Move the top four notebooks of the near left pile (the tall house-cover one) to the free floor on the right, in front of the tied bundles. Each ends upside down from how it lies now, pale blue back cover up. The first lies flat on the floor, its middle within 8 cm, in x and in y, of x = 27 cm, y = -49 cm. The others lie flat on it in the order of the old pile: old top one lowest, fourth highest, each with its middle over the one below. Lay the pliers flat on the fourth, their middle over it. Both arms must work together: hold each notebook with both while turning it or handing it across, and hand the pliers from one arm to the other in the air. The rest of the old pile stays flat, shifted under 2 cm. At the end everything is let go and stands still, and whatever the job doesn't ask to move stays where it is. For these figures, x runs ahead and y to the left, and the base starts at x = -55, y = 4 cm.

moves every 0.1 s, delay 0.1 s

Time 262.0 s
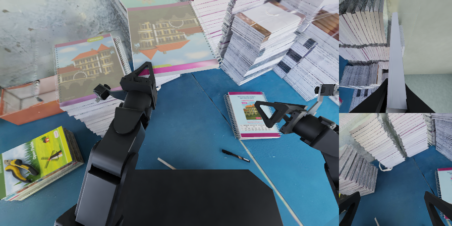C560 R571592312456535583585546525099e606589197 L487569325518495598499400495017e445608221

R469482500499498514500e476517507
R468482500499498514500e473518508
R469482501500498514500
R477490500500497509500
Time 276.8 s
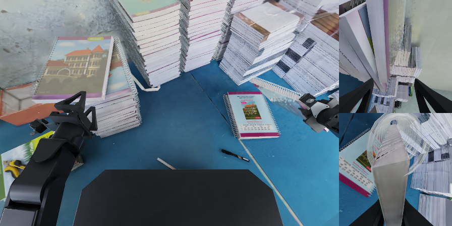C560 R624621325508565575559436549018e633566216 L439592313509515599499401515063e420595191

R492516512507496486490 L470513482501503501500
R496513516507496484490 L471513482501504501500
R496513516507496484490 L470514483501504501500
R494515515507496485490 L469514485501503502500e496488486
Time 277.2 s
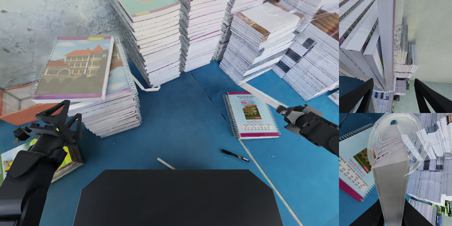C560 R618631328514559580539423550018e628573220 L428594308516508598500400508063e415589184

R493517514506495485490 L470514487501503501500e500492489
R494517513506495484490 L471511493501502500518
R495515514507495484490 L472512498500501500517
R495515515507495484490 L473508505500502501510
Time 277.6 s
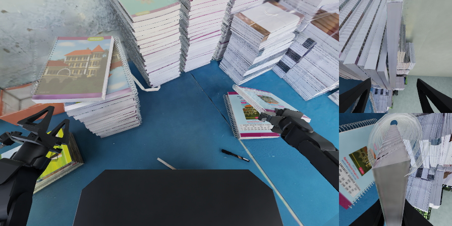C560 R614640333518551584516414549018e623579226 L418597305522504598500400504074e413587182

R493516515507495484490 L473505512501502501500e498507516
R497507509505498491490 L475500516e502511520
R502499504503500497490 L477499515502499501500
R507491502504500498490 L486505509
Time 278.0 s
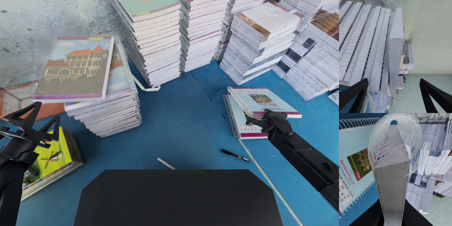C560 R610648336520546587500412547018e618584231 L409598309525501597500400501079e411588187

R507488503504500498490 L491504506e506507509
R506487504505500498490 L492499506501501501500e507508510
R506487504505500498490 L491496507
R506490503503500498490 L493503505
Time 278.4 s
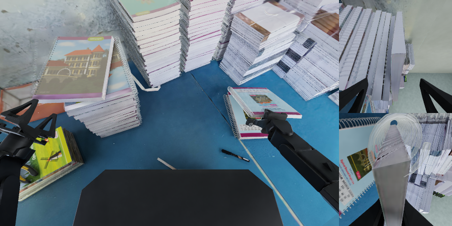C560 R610647336520544587500411545018e618584231 L405598312526501596501400501079e412591191

R504494501 L493502504
R502495501 L493500505e507507509
R500496501 L493498506501501501500e509508511
R499496501 L492497506
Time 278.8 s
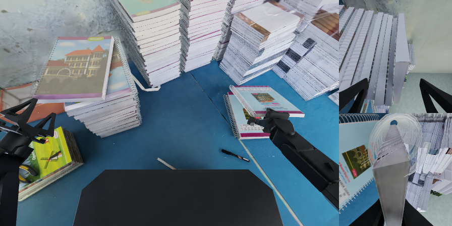C560 R612646337521543588498410544018e618584231 L402599314527501596501400501079e413592193

R499497501 L497503502
R499497500 L499503500
R499498500
R499498500
